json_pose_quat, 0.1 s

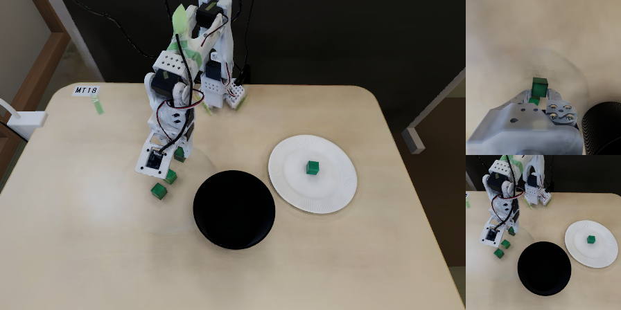R 175 -78 53, 3 -2 -100, 30 96 -1, 20. Camera 441 -11 456, -54 6 -84, 5 100 4
{"arm": {"position": [0.175, -0.078, 0.053], "rotation": [0.017, 0.150, 0.989, -0.009], "gripper": 0.020}}

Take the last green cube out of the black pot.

{"arm": {"position": [0.169, -0.081, 0.042], "rotation": [0.012, 0.140, 0.990, -0.008], "gripper": 0.000}}
